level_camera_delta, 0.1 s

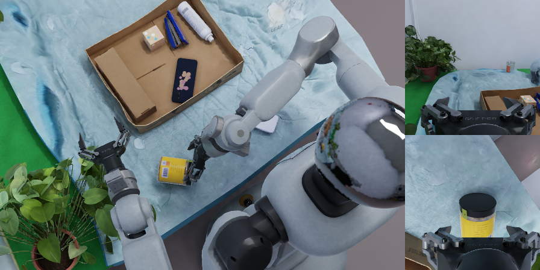R -53 1342 301, -44 89 -11, -13 -18 -97, 102. L -296 1167 377, -42 25 87, 90 -1 44, 102. Camera 1443, 0 96 28, 100 0 0

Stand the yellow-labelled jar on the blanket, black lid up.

R498505500500500500500
